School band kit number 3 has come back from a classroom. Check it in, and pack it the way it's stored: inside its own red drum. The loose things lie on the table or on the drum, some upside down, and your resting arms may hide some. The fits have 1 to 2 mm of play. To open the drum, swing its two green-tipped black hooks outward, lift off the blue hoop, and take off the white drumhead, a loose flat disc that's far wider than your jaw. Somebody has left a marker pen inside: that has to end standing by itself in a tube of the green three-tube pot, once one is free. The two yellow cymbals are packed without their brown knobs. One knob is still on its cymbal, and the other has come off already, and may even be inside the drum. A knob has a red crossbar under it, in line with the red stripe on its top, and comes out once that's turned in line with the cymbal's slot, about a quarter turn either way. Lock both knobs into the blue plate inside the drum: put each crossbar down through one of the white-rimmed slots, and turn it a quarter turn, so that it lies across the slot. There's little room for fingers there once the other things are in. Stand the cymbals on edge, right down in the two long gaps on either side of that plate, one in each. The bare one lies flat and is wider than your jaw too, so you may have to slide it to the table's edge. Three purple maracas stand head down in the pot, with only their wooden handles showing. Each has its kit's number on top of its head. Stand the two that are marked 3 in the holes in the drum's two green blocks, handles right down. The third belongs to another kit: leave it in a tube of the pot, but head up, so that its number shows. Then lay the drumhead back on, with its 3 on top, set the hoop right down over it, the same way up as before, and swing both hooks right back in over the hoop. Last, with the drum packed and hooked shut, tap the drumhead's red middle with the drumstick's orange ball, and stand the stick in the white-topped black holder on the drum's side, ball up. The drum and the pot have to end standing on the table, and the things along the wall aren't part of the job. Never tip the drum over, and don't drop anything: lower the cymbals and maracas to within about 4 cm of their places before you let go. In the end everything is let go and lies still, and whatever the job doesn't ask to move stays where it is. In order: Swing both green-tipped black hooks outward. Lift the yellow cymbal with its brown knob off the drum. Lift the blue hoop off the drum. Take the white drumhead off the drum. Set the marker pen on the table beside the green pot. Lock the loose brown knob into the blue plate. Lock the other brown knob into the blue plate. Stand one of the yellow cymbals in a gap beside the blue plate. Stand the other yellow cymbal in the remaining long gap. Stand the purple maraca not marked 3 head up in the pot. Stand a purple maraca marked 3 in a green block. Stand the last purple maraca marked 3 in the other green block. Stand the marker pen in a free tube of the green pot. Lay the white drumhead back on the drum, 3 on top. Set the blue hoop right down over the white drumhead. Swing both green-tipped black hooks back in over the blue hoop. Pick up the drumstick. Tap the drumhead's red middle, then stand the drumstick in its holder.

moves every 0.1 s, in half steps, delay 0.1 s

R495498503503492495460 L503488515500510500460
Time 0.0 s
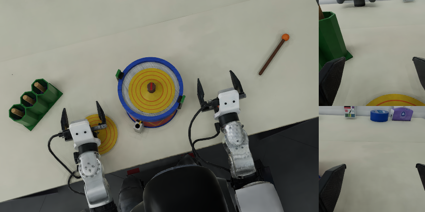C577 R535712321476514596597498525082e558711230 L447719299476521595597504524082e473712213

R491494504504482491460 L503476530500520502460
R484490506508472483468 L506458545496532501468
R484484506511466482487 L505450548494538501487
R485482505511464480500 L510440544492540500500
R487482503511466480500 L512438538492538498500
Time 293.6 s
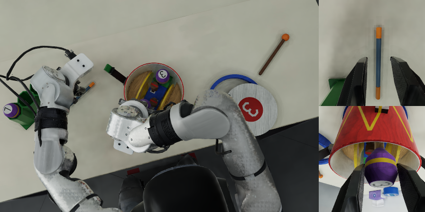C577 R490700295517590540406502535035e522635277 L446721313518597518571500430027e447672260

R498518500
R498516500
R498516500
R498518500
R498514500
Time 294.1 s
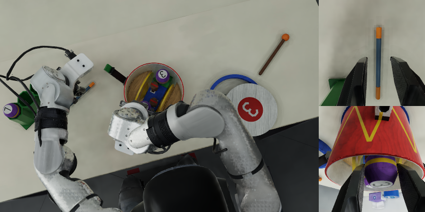C577 R490704295517590541406502535035e521638278 L446721313518597518571500430027e447672260

R498508500
hold
hold
hold
R499502498500500500514
R500502498498500500507
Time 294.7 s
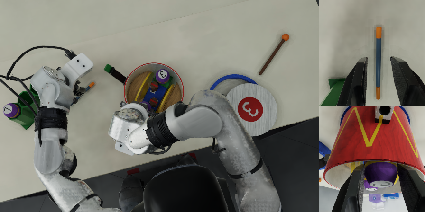C577 R490706295517590541406502534036e520639278 L446721313518597518571500430027e447672260

R500500500498500500505
hold
hold
hold
hold
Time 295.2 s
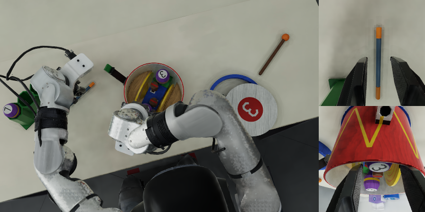C577 R490706295517590540406502534042e520638278 L446721313518597518571500430027e447672260

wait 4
R500486500 L501510502
R500470500 L507520506
R498458500 L508530508
R499456498 L506536510
R499472496 L502536507
R499486496 L499536504
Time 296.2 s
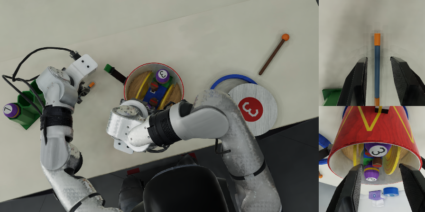C577 R490699295517590541406502534042e522635277 L448726315519597517571499430027e450674261

R501496496 L498530501
L500526502
L499514504
L498508501
hold
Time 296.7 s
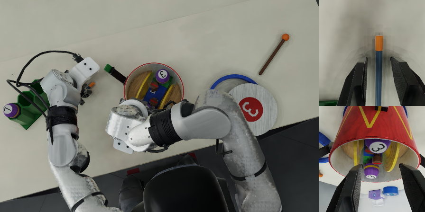C577 R490698295517590541406502534042e522634277 L448732315519597517571499430027e452677263

hold
L498502500500500502473
L498502500500500502473
L498502500500500502485
L500502500500500500494
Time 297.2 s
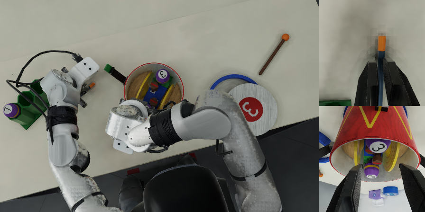C577 R490698295517590540406502534042e522634277 L448732315519597518571499430006e453677263

L500502500500500500494
L500502500500500500494
hold
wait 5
L500490498
L500480498
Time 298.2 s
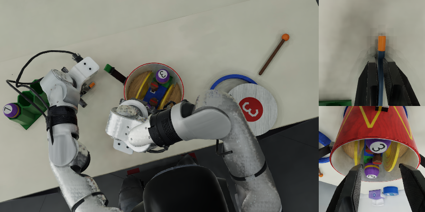C577 R490698295517590540406502534042e522634277 L448732315518597518571499430006e452677263

L502474499
L504478501
L503478503
L503476505
L501474504
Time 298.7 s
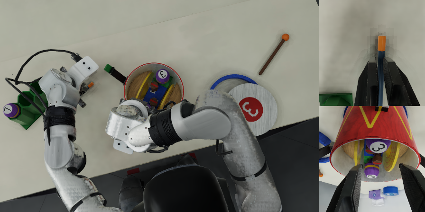C577 R490698295517590540406502534042e522634277 L447729315517597517572500430006e451676262

L501472504
L501474502
L501480502
L501486502
L501488502
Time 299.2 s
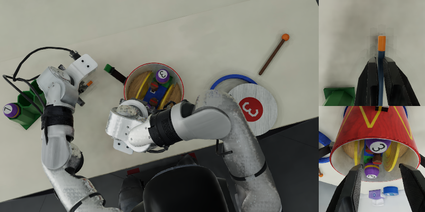C577 R490698295517590540406502534042e522634277 L447726315517597517572500430006e450674262

L501488504
L501488504
L501490504
L501494502
L501496502
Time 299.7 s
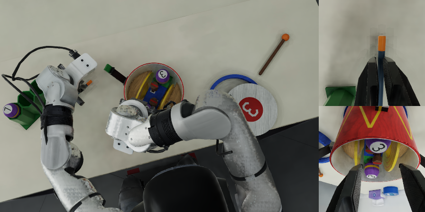C577 R490698295517590540406502534042e522634277 L447725315517597518572500430006e450674262

hold
hold
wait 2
L499478506509496498494
L495456513519494498494
L492430523532488495494
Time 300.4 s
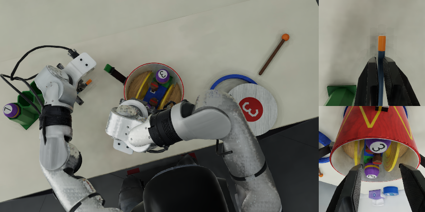C577 R490698295517590540406502534042e522634277 L447723315518596520572501431006e448673261

L494420525539486493494
L488416524543484492494
L487418521544484490494
L485420521546484488494
L481422518546484488494
